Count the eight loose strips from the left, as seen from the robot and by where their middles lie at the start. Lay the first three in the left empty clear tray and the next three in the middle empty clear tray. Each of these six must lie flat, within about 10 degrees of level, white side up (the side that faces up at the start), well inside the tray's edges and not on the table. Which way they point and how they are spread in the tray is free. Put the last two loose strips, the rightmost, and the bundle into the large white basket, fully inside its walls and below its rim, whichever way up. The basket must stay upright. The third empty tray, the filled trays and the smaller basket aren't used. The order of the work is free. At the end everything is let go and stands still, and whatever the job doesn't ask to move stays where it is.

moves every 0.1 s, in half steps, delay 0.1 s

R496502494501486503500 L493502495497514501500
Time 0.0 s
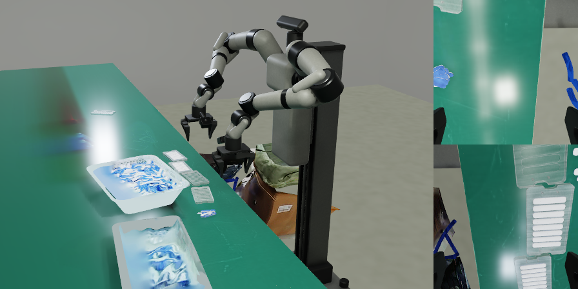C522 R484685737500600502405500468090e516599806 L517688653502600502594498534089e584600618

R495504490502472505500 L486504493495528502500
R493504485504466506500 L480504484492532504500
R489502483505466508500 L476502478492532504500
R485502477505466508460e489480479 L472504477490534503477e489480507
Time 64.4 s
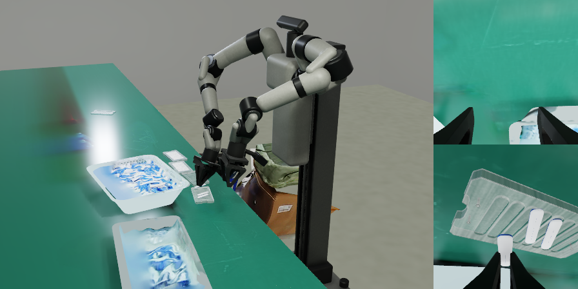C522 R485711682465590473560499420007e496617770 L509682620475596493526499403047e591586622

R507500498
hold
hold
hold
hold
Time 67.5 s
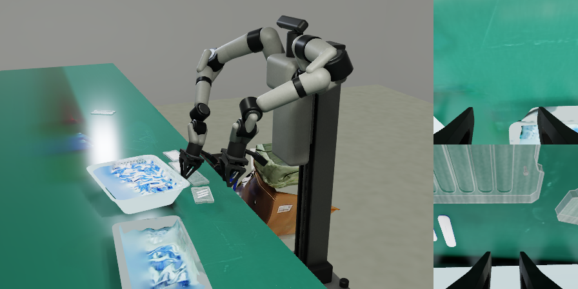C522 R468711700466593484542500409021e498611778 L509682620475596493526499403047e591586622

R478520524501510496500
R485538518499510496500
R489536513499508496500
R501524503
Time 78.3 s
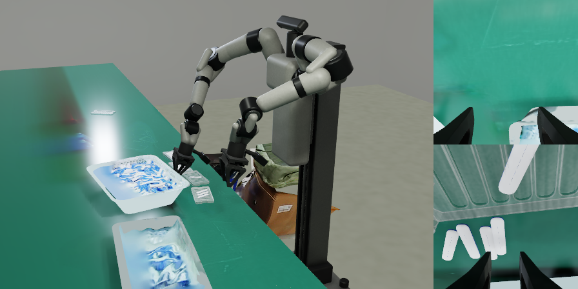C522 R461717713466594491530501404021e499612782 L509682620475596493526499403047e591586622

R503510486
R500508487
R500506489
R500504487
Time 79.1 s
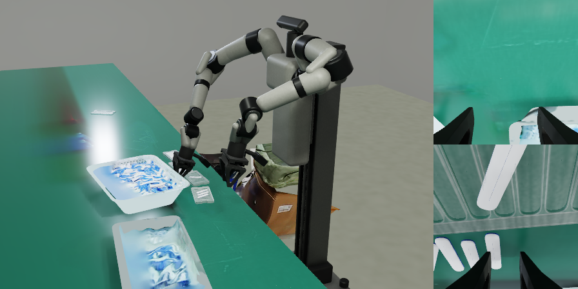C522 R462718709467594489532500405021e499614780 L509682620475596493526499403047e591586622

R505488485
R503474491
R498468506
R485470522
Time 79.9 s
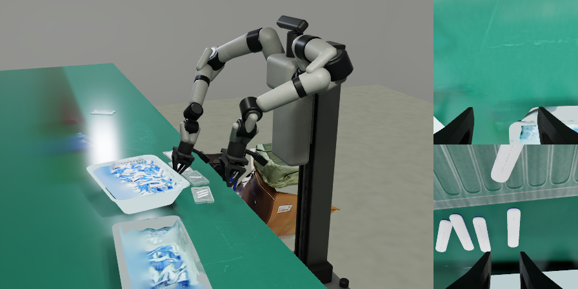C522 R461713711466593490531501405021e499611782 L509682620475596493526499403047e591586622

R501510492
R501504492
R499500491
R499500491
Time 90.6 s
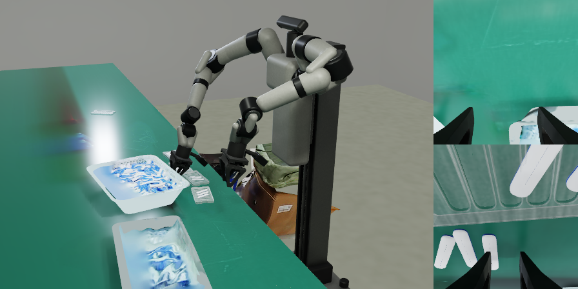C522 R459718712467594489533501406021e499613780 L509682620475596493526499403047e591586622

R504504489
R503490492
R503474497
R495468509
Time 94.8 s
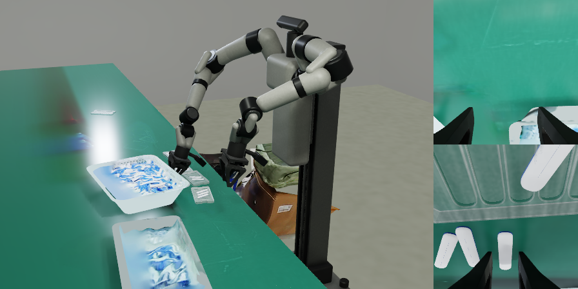C522 R458718713467594488535500406016e499613780 L509682620475596493526499403047e591586622

R502504501500500500495
R502504501501500498495
R502502501501500498495
R501504503500502500495
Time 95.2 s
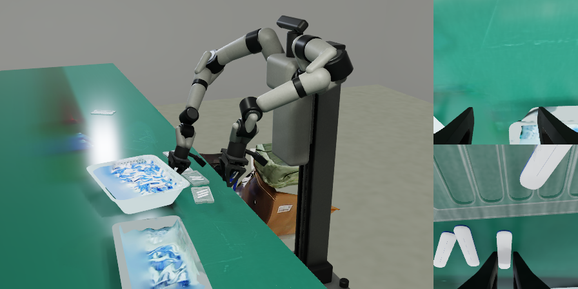C522 R457718712467594488535500406008e499613780 L509682620475596493526499403047e591586622

R501504503500502500495
R504502501501500498495
R503502503501500498495
R503502503500502500495
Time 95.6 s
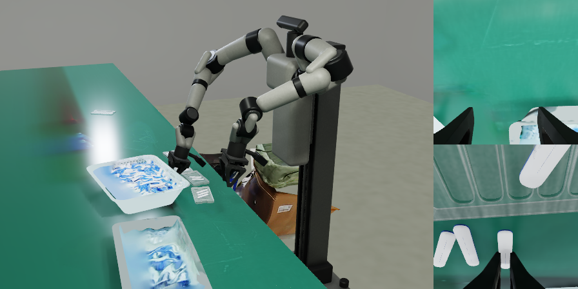C522 R457718712467594488535500406007e499613780 L509682620475596493526499403047e591586622

R501490503498502499507
R501476503
R522460510500514500500
R535450521502530501500
R547468528502532501500
R543490533502526501500
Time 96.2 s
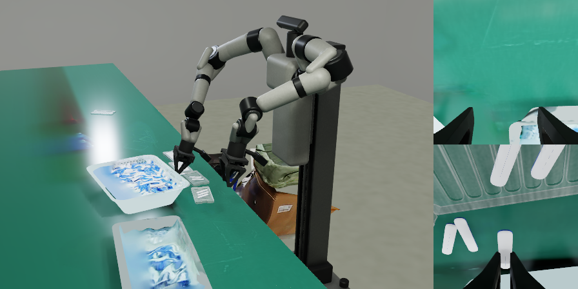C522 R463711712466593490524498403007e500609784 L509682620475596493526499403047e591586622

R540498531503520499500
R532498524503516499500
R525498518503514499500
R524502517503514499500
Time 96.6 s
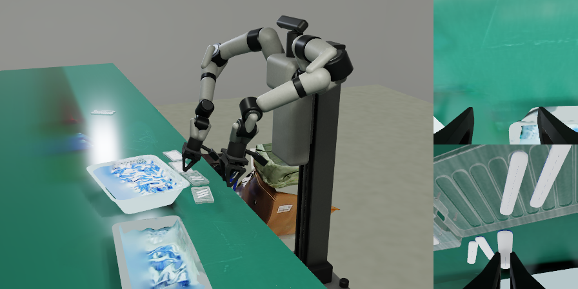C522 R470710716464593494512499401007e503608788 L509682620475596493526499403047e591586622

R520504516501514498500
R520506516501512496500
R515504516503512497500
R514502514503512499500
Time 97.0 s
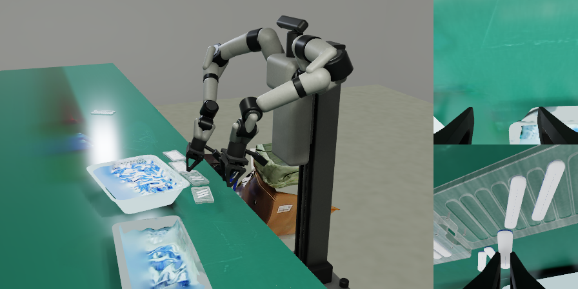C522 R473711717464593497504498400007e503609789 L509682620475596493526499403047e591586622

R517504512503510499500
R517504512503510497500
R513502511503508497500
R507500509
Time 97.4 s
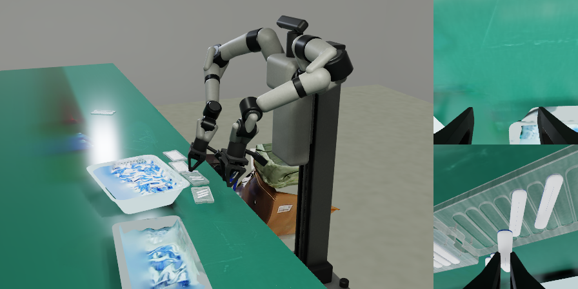C522 R476711718464593499498499400007e504609790 L509682620475596493526499403047e591586622

R505502510
R505502510
R505502510
R505502510
R505502510
R504500506
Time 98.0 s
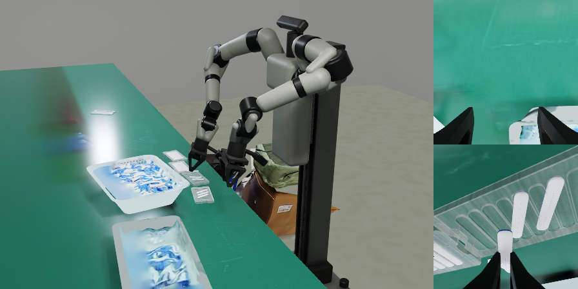C522 R476711719465594500497499400007e504610790 L509682620475596493526499403047e591586622

hold
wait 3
R497510501
R497520501
R498524499
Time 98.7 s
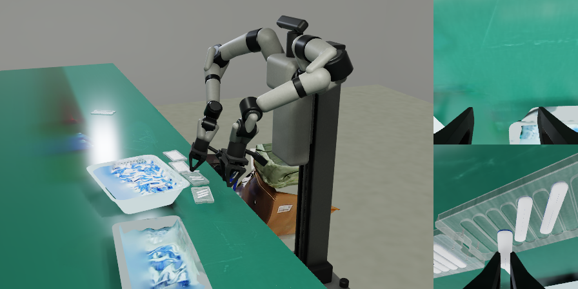C522 R476713720466594502496501400007e504610790 L509682620475596493526499403047e591586622

R498520495
R499510491497498501514
R496504492497498503509
R495500492
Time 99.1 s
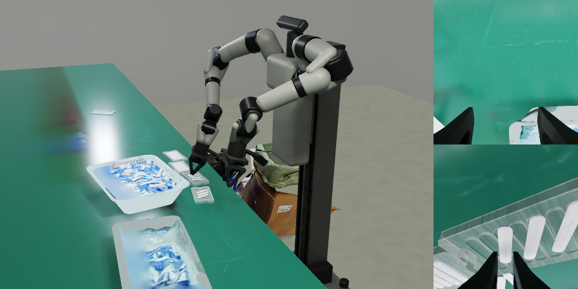C522 R477716721466594502495501400017e503612789 L509682620475596493526499403047e591586622

R496500492
R496500492
R498500493
R496486492
R498472495
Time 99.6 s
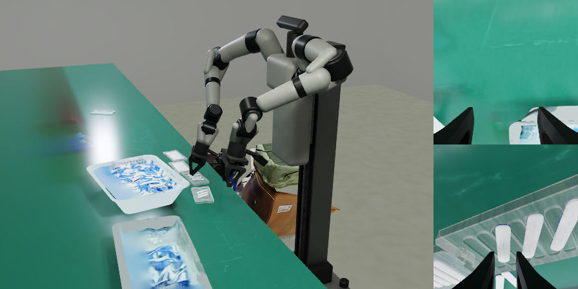C522 R476715720466594502495500400016e503612789 L509682620475596493526499403047e591586622

R470464489499484502506
R440464489499470502506
R419482490499470502500
R414494486499472504500
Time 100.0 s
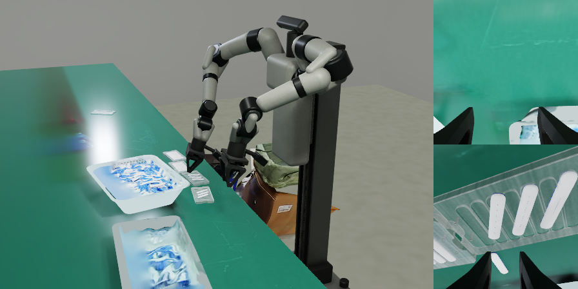C522 R471711719466594497510500400021e503608789 L509682620475596493526499403047e591586622

R436504483499474502500
R463518480498470499500
R475532482497464501500
R486530491499478502500
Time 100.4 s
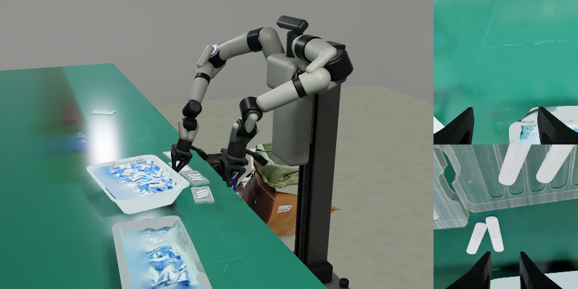C522 R459713717467594490529500404021e501609785 L509682620475596493526499403047e591586622

R501522492501494498500
R503512491
R500510494
R499506496
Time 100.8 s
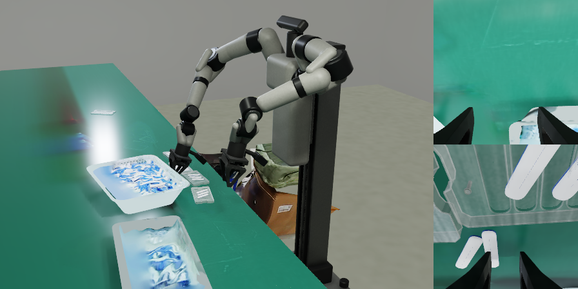C522 R458718717467594488535500406021e500612782 L509682620475596493526499403047e591586622

R501504492
R504504489
R505504485
R508504484
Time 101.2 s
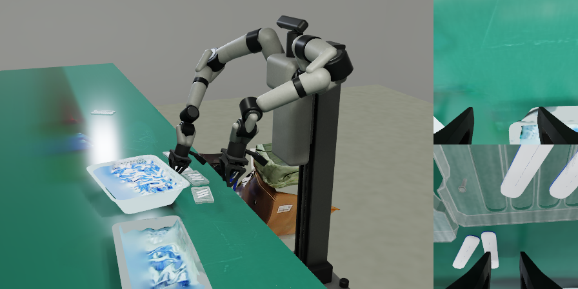C522 R458718715467594488535500406021e499612782 L509682620475596493526499403047e591586622

R510504484
R506488489
R505472493
R498468506
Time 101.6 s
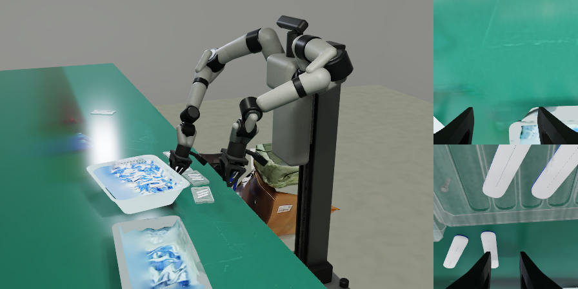C522 R460716713468594487536499407021e499611782 L509682620475596493526499403047e591586622

R483470524
R485488524
R492500510
R499506497
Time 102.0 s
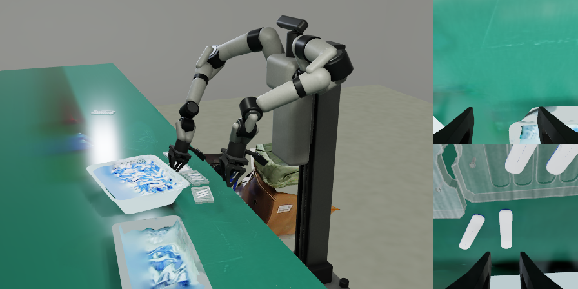C522 R458713716467594489535501406021e500609783 L509682620475596493526499403047e591586622

R499510497
R502510494
R500504494
R498500493
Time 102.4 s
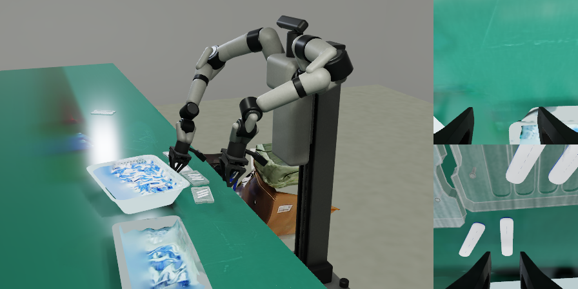C522 R458715717468594489534500406021e500610783 L509682620475596493526499403047e591586622

R497500497
R497498497
R499498497
R498498495
R498498495
R497498497
R497498497
R498498495
R497498497
R497500497
R498498495
R499498496
R499498496
R498498495
R497498497
R499498496
R498498495
R498498495
R499498496
R499498496
R498498495
R497498497
R498498495
R497504497
R497510497499496502500
R497512497
R498510495
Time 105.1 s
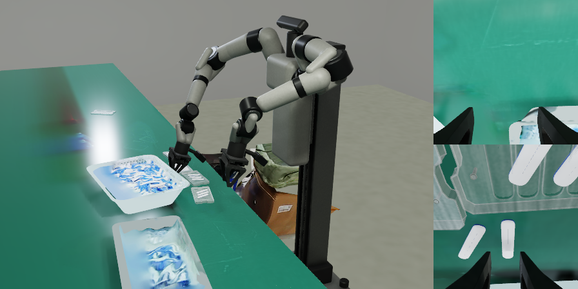C522 R457716717467594488535501406021e500610783 L509682620475596493526499403047e591586622

R498510495
R498510495
R498508493
R498504493
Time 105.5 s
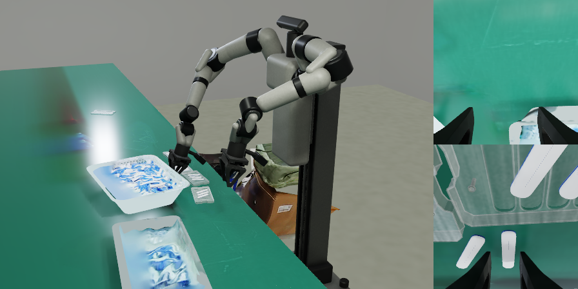C522 R458718717468594488536501407021e499612782 L509682620475596493526499403047e591586622

R498500495
R498500495
R498500495
R498500495
R498500495
R498500495
R496500494
R498500495498498499495
R499500496498500499495
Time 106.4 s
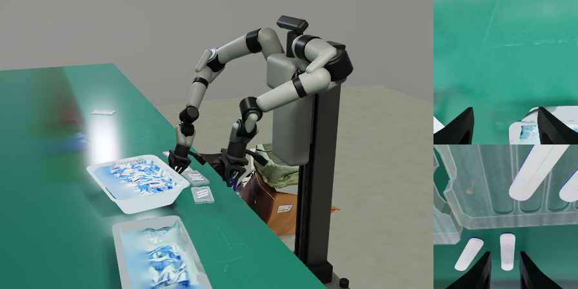C522 R457718717467594488536500407020e499612782 L509682620475596493526499403047e591586622

R501502496498500499495
R501502496500498500495
R501502496500498500495
R501500496500500500495
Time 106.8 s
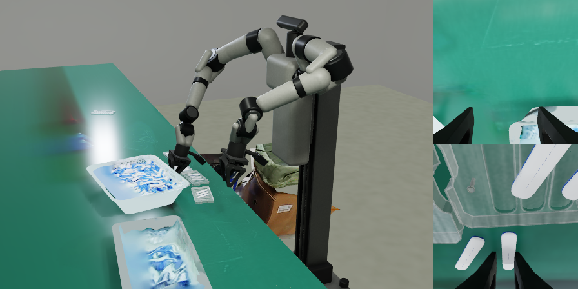C522 R457718717467594488536500407012e499612782 L509682620475596493526499403047e591586622

R501500496498500499495
R501500496498500499495
R503500497500500500495
R503502497500500500495
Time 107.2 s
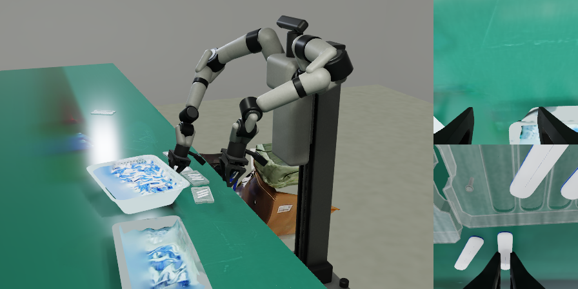C522 R457718717467594488536500407007e499612782 L509682620475596493526499403047e591586622

R501500498500500500495
R501488498498500499507
R501474498
R503442499
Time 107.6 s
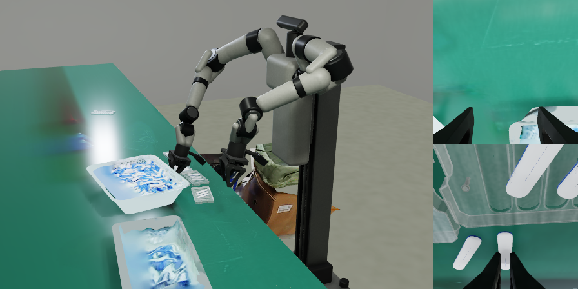C522 R458717715468594486536499407007e500610783 L509682620475596493526499403047e591586622

R500416506502500501500
R497396509504500499500
R495388509
R469414493503500499500
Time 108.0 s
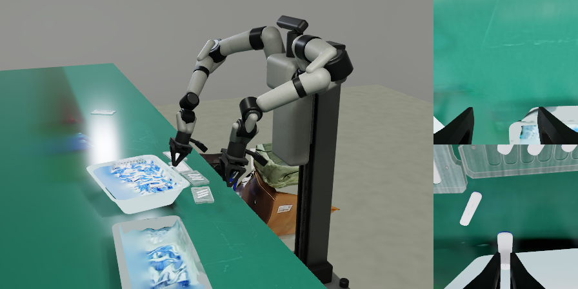C522 R460700716470595487537499407007e501602785 L509682620475596493526499403047e591586622

R445440476503500499500
R441460468503502499500
R453480459502498494500
R446492457
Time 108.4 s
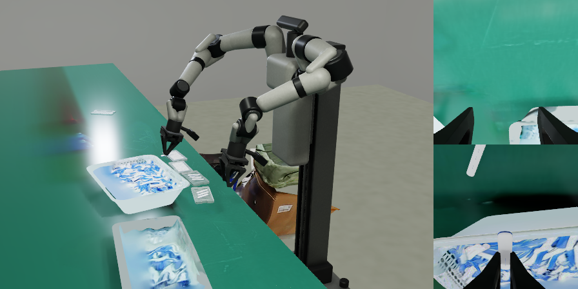C522 R450691712471595489536500407007e500598782 L509682620475596493526499403047e591586622

R442498454501500496500
R476504468
R477512468
R468516471501498496500
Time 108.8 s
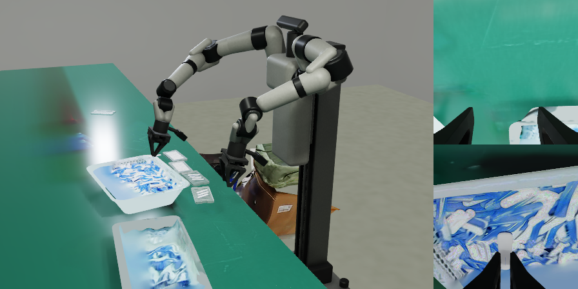C522 R440691705473596490535500406007e496602771 L509682620475596493526499403047e591586622

R465520472
R479516469
R486512474
R493514485
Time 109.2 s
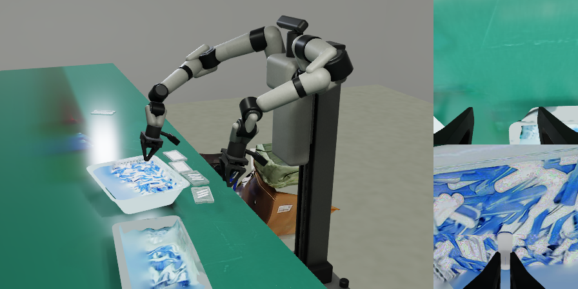C522 R433694701474596491535501406007e494607763 L509682620475596493526499403047e591586622

R497516490
R500516494
R499514496
R500510494
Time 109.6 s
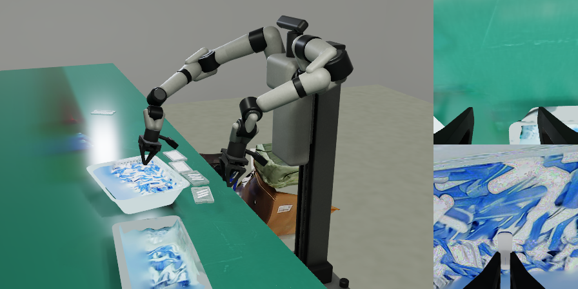C522 R432698700474596491535501406007e493609760 L509682620475596493526499403047e591586622

R500510494
R500510494
R498510495
R499504496
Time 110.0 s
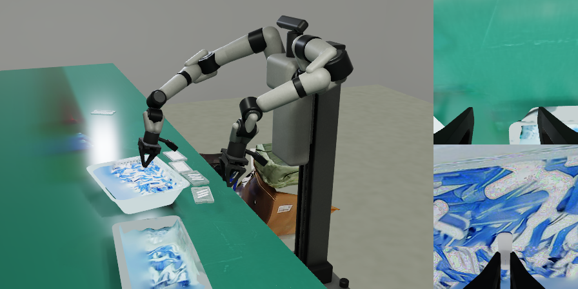C522 R432700700474596491536501407007e493611759 L509682620475596493526499403047e591586622

R501500496
R501498496
R501498496
R502498494
R501498496
hold
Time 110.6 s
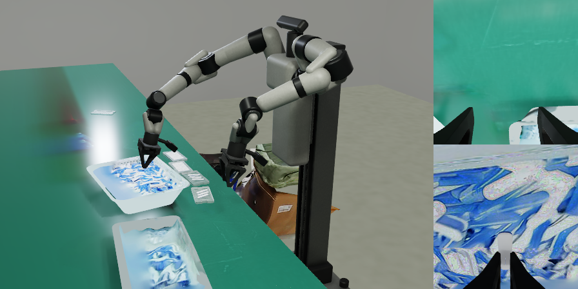C522 R432700699474596490536500407007e493611759 L509682620475596493526499403047e591586622

hold
hold
R501514498
R500530500501500498500
R503534499
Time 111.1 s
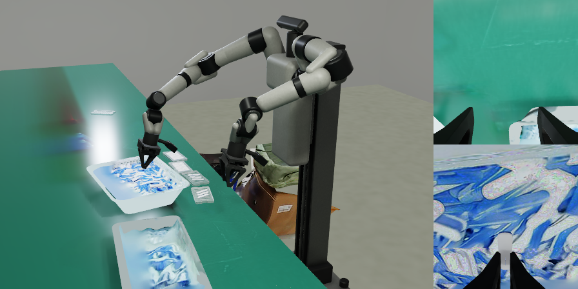C522 R431702700474596491536501407007e493612758 L509682620475596493526499403047e591586622

R505526498
R504510495500498500514
R499500496500500500509
hold
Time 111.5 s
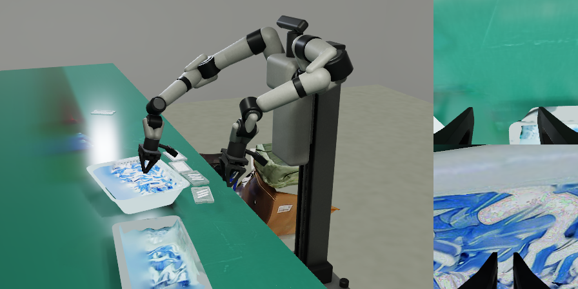C522 R432706700475596491536501407017e493615757 L509682620475596493526499403047e591586622

hold
hold
hold
R500486500
R500472500
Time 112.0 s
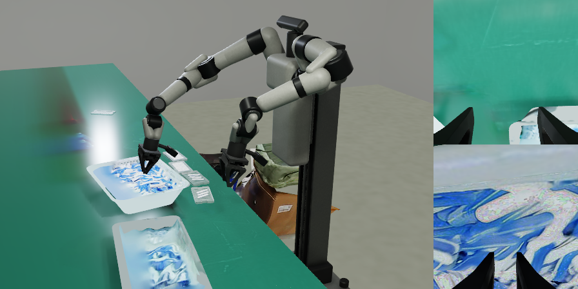C522 R432705699476597491536500407016e493613757 L509682620475596493526499403047e591586622

R504442508499502502500
R506420519500506506500
R516436544501512509506
R529462560501516509506
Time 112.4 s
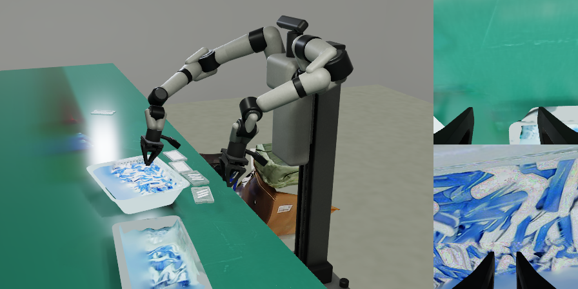C522 R436693699473596489534499406018e494607765 L509682620475596493526499403047e591586622

R539480568502518505500
R539488568502522507500
R537486562500524511500
R545492563500524511500
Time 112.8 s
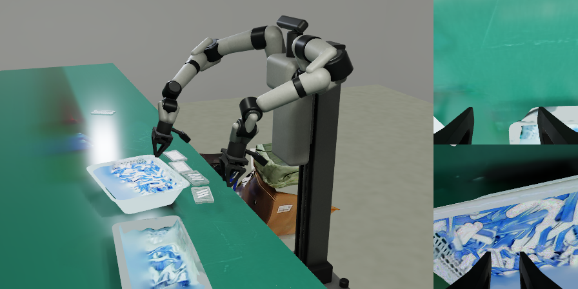C522 R445691710468594493521500402021e499600779 L509682620475596493526499403047e591586622

R543512563500526511500
R538528559500526511500
R537532552501524509500
R526552535502520507500
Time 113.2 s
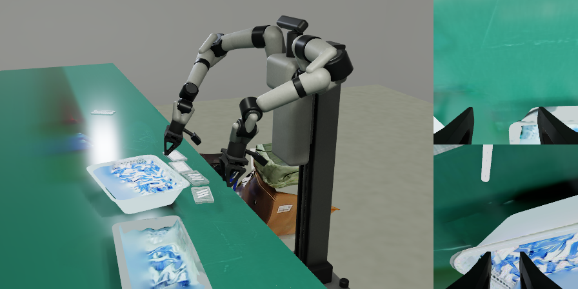C522 R454695720460592498504500400021e503599787 L509682620475596493526499403047e591586622

R510562519501516504500
R509560510501512503500
R511546504501508503500
R506536502501506503500
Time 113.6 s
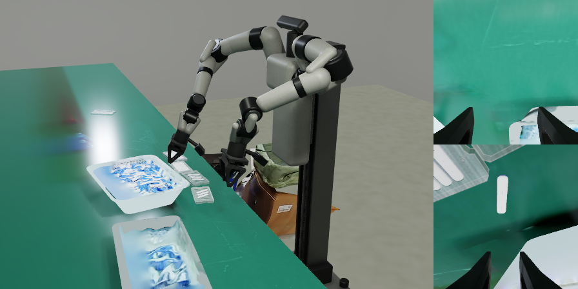C522 R455704722457590501496499400021e503604788 L509682620475596493526499403047e591586622

R501532504
R502528505502504501500
R503524503
R503520503500504500500
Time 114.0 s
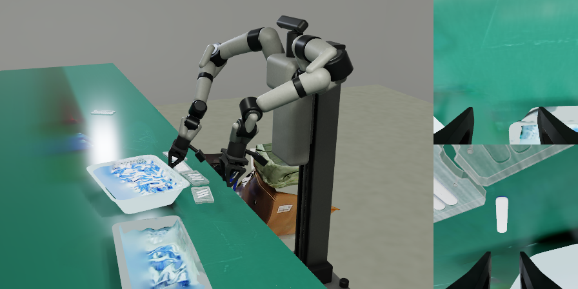C522 R455710722457590502493499400021e502608787 L509682620475596493526499403047e591586622

R501512503
R501510503
R499512502
R501514503
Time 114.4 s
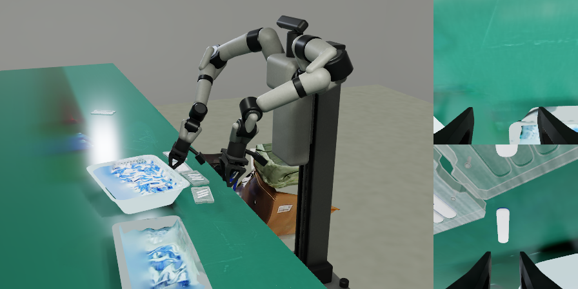C522 R455712723457590503491499400021e501610786 L509682620475596493526499403047e591586622

R502514501
R500508500
R500504500
hold
